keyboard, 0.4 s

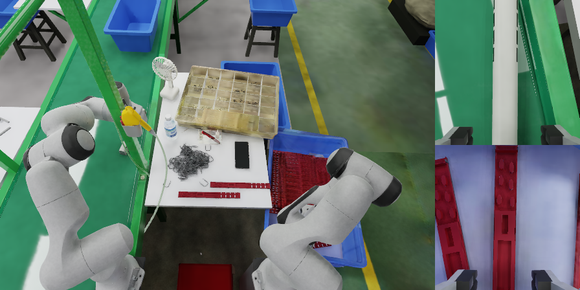R 459 1291 366, -1 100 0, 6 0 100, 44. L -436 1079 858, -1 100 2, 98 2 -18, 55. Camera 1158, 2 83 56, 100 -3 0

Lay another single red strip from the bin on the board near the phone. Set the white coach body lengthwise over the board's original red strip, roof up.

R> f9 L> d2 f3 w4
